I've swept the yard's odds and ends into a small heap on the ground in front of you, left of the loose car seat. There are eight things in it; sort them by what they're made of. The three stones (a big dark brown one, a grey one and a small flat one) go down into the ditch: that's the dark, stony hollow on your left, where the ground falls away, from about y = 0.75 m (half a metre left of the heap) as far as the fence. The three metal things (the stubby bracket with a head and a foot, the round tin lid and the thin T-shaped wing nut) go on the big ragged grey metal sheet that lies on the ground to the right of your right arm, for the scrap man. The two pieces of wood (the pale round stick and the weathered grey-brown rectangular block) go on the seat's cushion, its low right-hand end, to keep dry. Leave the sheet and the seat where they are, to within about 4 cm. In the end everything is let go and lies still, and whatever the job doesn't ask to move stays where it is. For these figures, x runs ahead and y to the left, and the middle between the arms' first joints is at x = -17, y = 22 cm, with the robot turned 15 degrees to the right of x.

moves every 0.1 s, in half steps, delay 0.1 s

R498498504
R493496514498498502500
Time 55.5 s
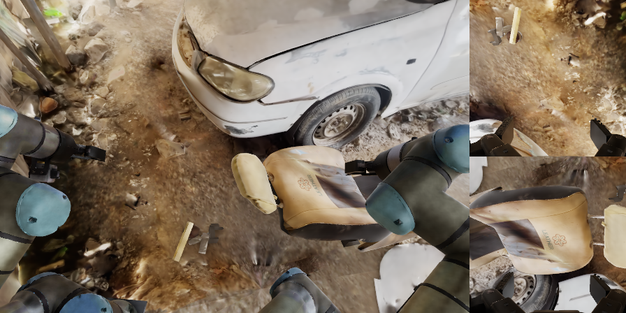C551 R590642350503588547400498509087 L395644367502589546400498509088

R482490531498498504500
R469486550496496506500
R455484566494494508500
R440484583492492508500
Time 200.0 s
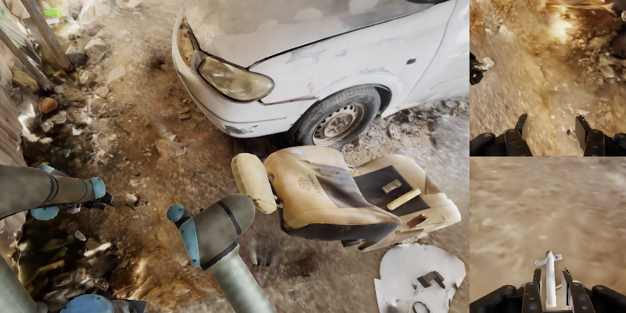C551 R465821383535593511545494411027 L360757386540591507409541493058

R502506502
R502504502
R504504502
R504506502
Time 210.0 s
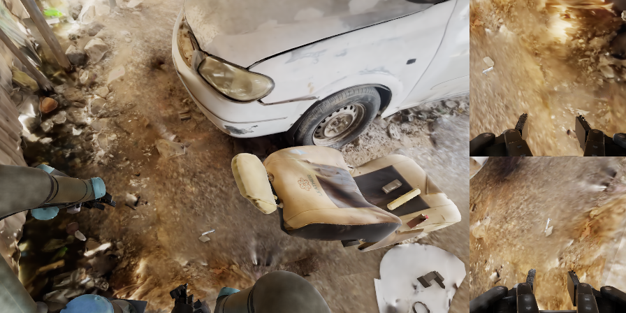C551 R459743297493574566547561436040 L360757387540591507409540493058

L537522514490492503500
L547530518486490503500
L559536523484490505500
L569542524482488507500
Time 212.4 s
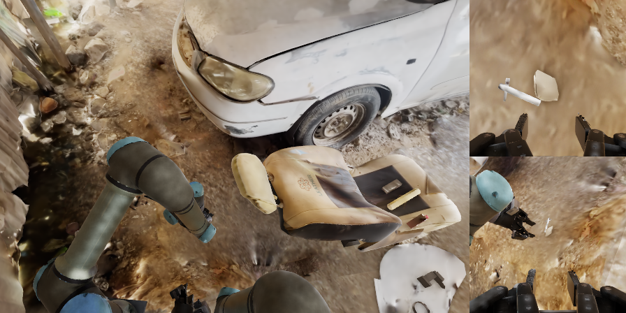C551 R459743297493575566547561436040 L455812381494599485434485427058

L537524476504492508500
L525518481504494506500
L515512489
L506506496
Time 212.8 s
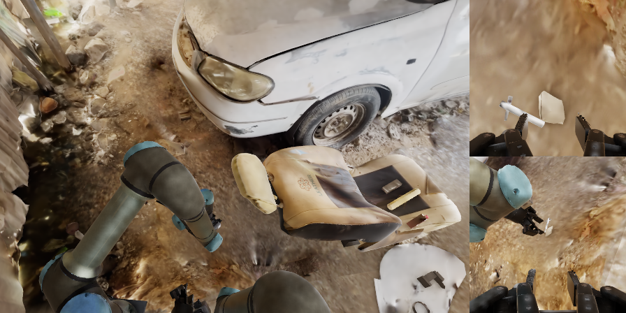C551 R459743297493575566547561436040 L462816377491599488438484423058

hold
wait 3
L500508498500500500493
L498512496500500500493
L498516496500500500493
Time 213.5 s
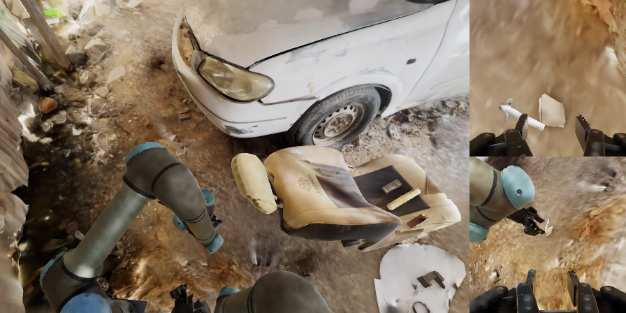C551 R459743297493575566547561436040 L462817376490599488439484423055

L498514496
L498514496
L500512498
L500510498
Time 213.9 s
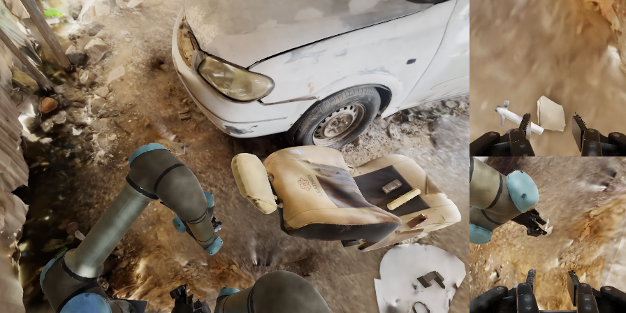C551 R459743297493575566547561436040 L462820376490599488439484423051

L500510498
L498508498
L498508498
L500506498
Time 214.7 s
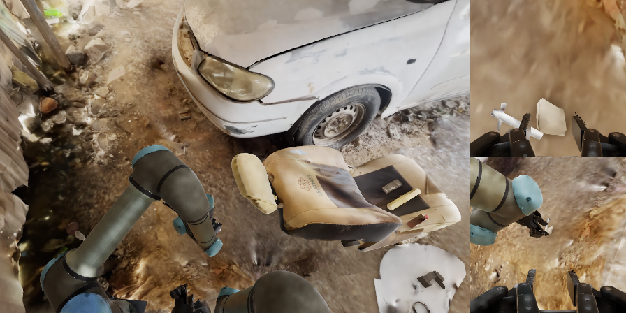C551 R459743297493575566547561436040 L461823375490599488439484423051

L498506498
L498506498
L498506498
L500506500
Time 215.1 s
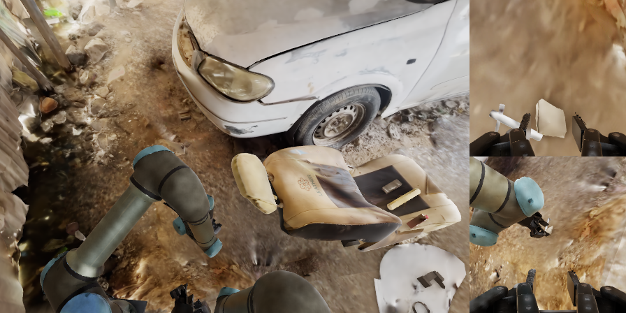C551 R459743297493575566547561436040 L461824375490599488439484423051

L500506500
L500504500
L498504498
hold
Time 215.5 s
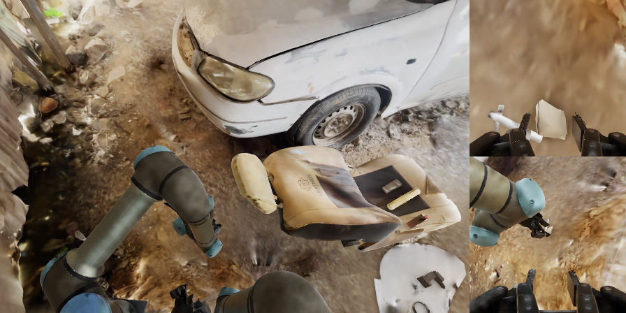C551 R459743297493575566547561436040 L461825375490599488439484423051

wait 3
L500502500
L500504500
L500506500
L500506500
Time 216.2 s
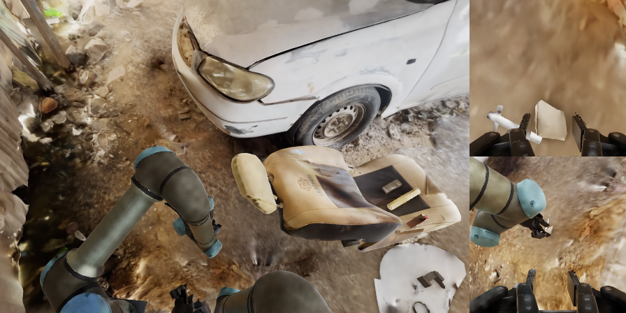C551 R459743297493575566547561436040 L461825375490599488439484423051

L500506500
L500504500
L500504500
L500504500
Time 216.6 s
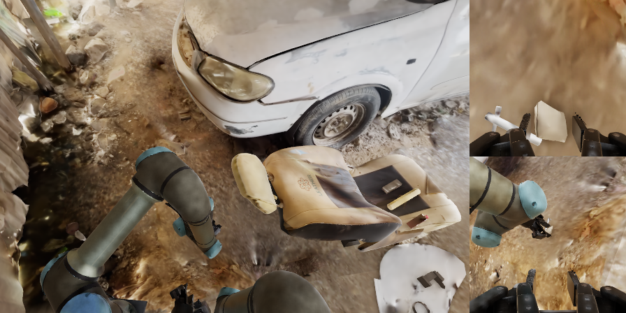C551 R459743297493575566547561436040 L461826374490599488439484423051

L500506500
L500506500
L500506500
L500506500
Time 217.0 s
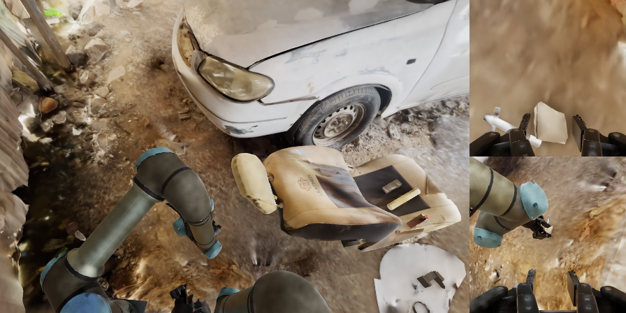C551 R459743297493575566547561436040 L461827374490599488439484423051

L500506500
L500506500
L500506500
L502506500
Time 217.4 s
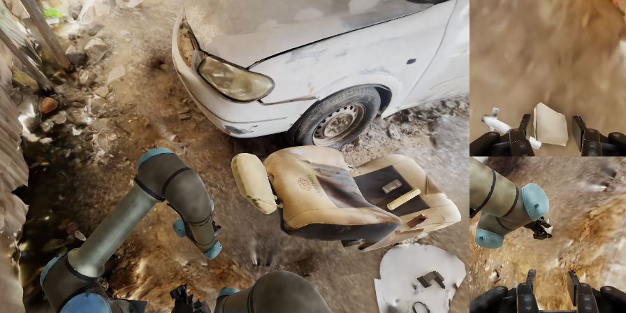C551 R459743297493575566547561436040 L460828374490599488439484423051

L500504500
L500500500
hold
hold
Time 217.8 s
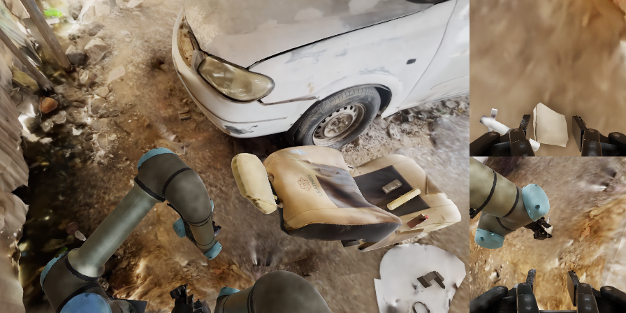C551 R459743297493575566547561436040 L460829374490599488439484423051

hold
hold
L502498502
L502496502
L500496500
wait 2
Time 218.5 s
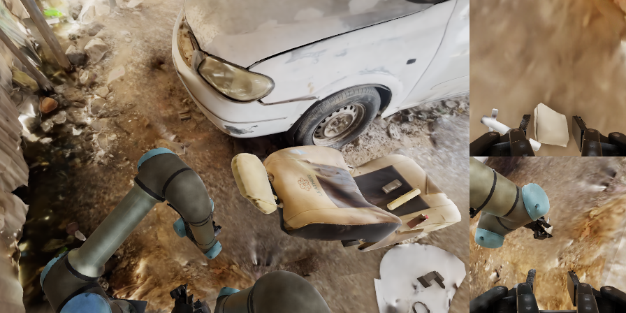C551 R459743297493575566547561436040 L460829374490599487439484423051

L502496502
L502496502
hold
hold
hold
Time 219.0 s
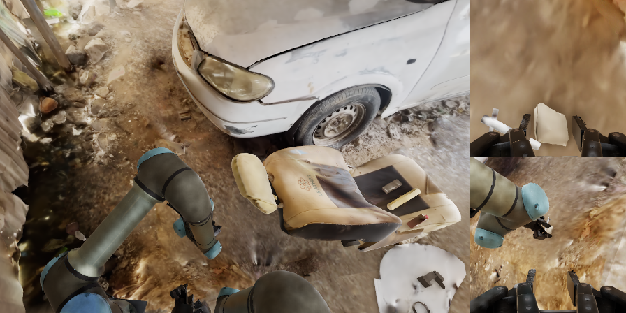C551 R459743297493575566547561436040 L461828374490599488439484423051

L500500502500500500477
L500500500500500500477
L500500500500500500478
L500500500500500500489
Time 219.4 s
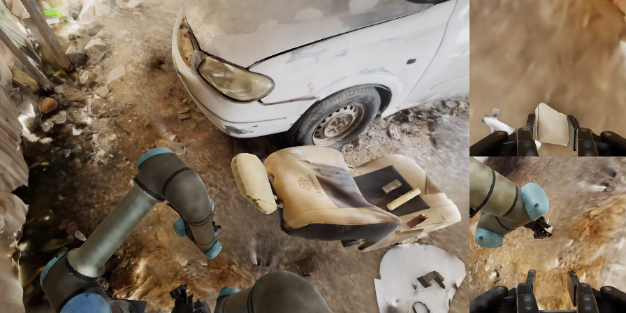C551 R459743297493575566547561436040 L461828374490599488439484423039

L500500500500500500489
L500500500500500500489
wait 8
L502476500
L502452502
L498424502
L494416500
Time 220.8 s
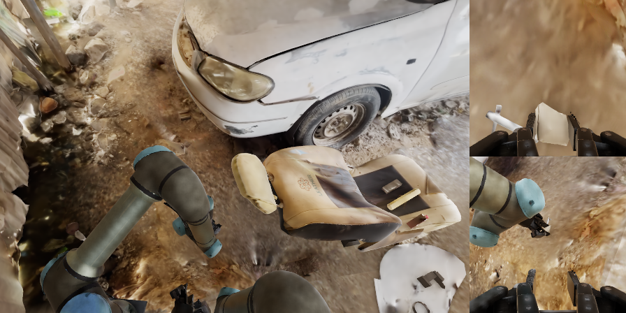C551 R459743297493575566547561436040 L461823374490599488439484423039

L478408501
L466406502502498498490
L440408505504498498490
L426410504506498496490
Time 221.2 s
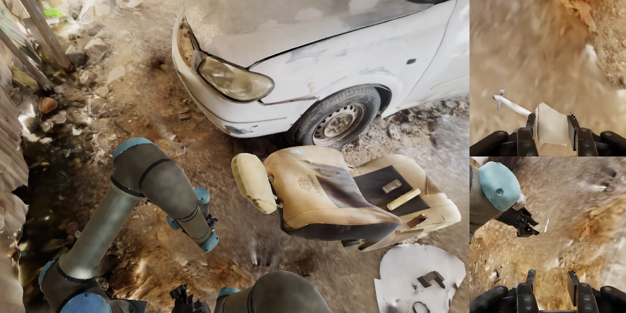C551 R459743297493575566547561436040 L456806375491599488439485422039

L412416507506500496490
L410416507508500496490
L408418507508500496490
L410418505508498496490
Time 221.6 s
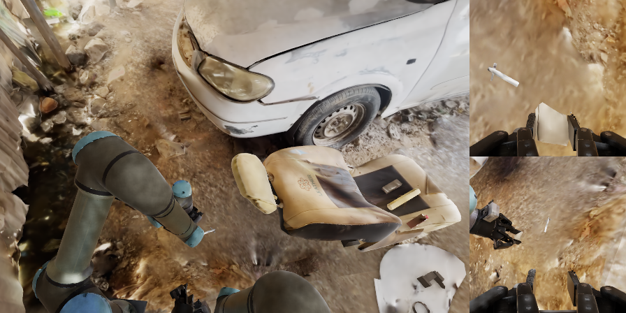C551 R459743297493575566547561436040 L441791376494599492439490421039

L410420505506498496490
L410420505506498496490
L408420507506500496490
L408418507506500496490
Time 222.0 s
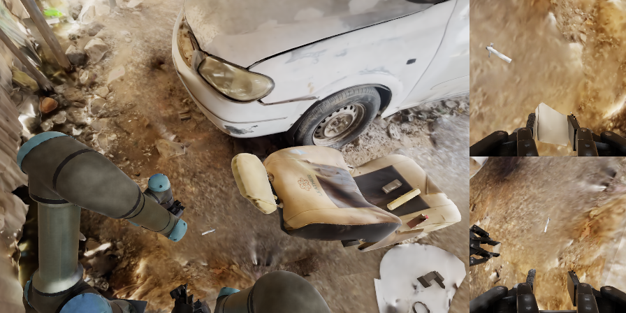C551 R459743297493575566547561436040 L425776377497600496440495420039

L408418505506500496490
L410418505506498496490
L442450503
L476480501
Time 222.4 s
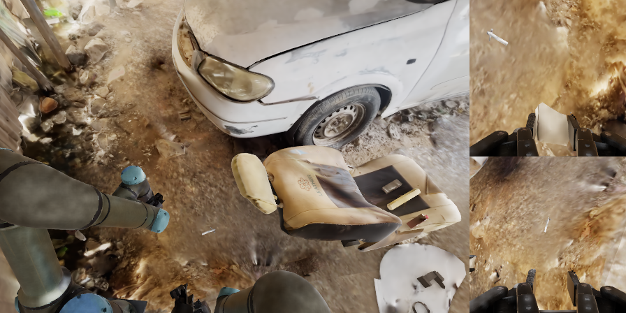C551 R459743297493575566547561436040 L409761378500600500440500420039

hold
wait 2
L498504506
L491508524500498498490
L479516555
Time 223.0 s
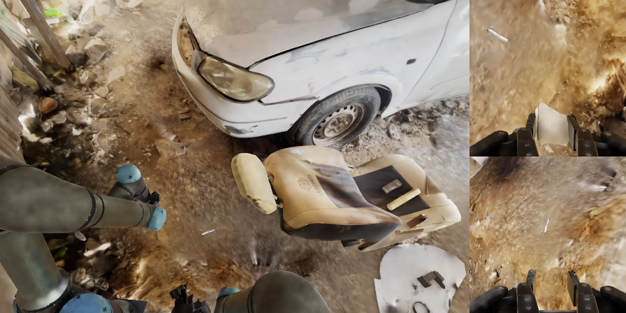C551 R459743297493575566547561436040 L407760378500600500440500420039

L462528584500494496490
L446542607500492496490
L422558622500490494490
L397574634500490494490
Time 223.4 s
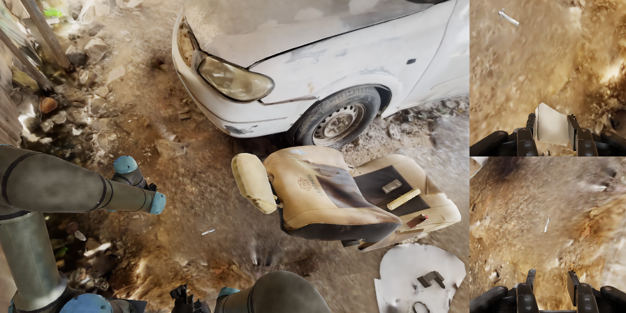C551 R459743297493575566547561436040 L400766394502600500443501418039

L369592635500488494490
L343608630502488494490
L318624616504488494490
L295638595504488494490
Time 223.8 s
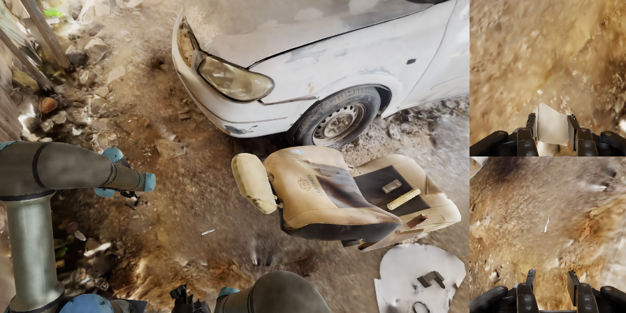C551 R459743297493575566547561436040 L375783418506600501449504414039

L279648570504486494490
L272654542504486496490
L274658512504486496490
L285656483504488496490
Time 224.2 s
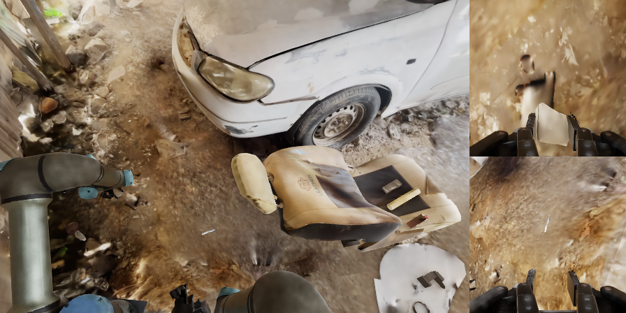C551 R459743297493575566547561436040 L335810431509599505457508410039

L300648463506488496490
L323636447506490498490
L349620442506492498490
L381600442504494498490
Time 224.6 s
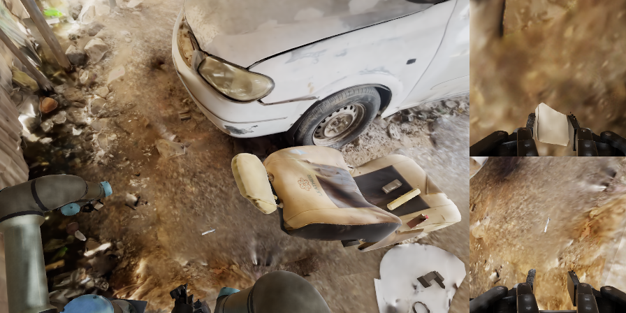C551 R459743297493575566547561436040 L300836424511599509464512408039

L413574451502494498490
L448546467
L477520485
L494506496
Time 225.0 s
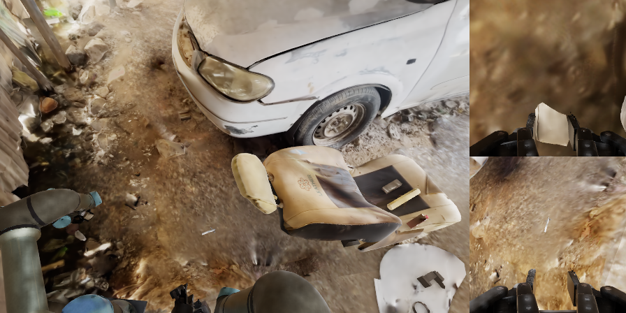C551 R459743297493575566547561436040 L285848417512599511467514407039

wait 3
L500502498
L500504498
L500506500
L500506500
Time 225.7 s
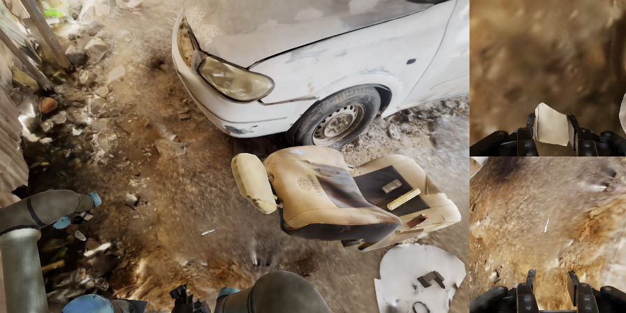C551 R459743297493575566547561436040 L285849416512599510467514407039

L500504500
L500504500
L500506500
L500506502
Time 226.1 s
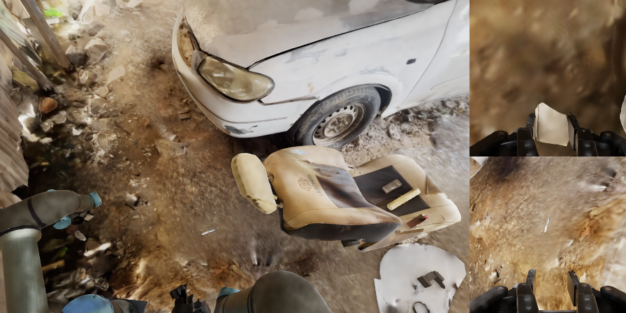C551 R459743297493575566547561436040 L285850416512599510467514407039

L500506500
L500504500
L500506500
L500506500
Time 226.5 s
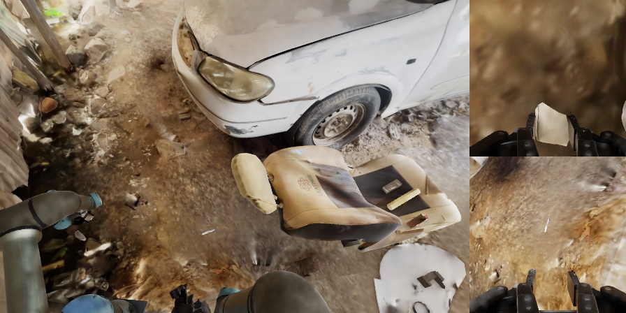C551 R459743297493575566547561436040 L285851416512599510467514407039

L500506502
L500506500
L498504502
L500506500
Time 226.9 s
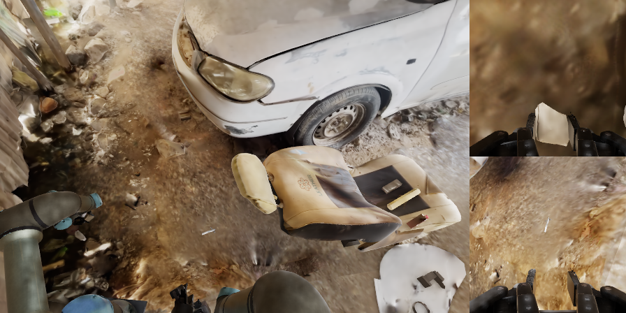C551 R459743297493575566547561436040 L285852416512599510467514407039

L500506500
L500506500
L500504500
L500504500
